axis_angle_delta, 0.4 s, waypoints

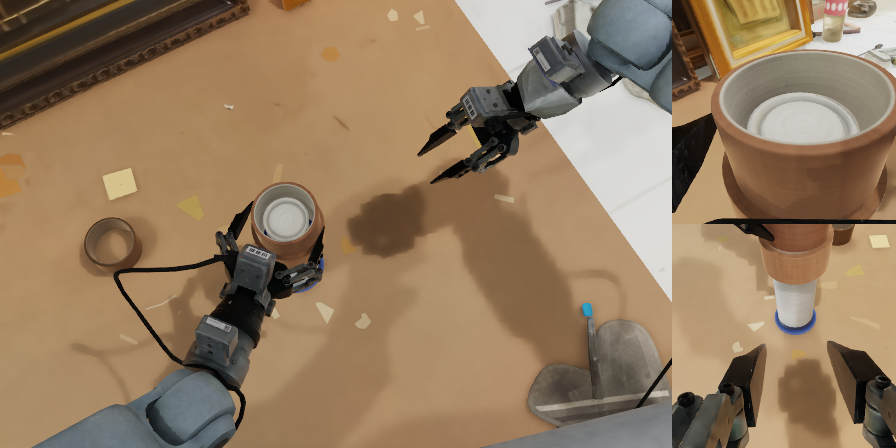R 453 -146 269, -10 74 -67, 99 14 0, 42. L 444 51 231, 80 -55 -25, -56 -83 0, 101. Camera 112 67 1190, 30 -7 -95, -24 -97 0

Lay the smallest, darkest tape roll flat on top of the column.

right position: 0.0 0.0 0.0; rotation: 0.48 0.18 0.86 0.1; gripper: 4.2
left position: 0.1 -0.1 5.3; rotation: -0.76 -0.63 -0.16 0.2; gripper: 10.1
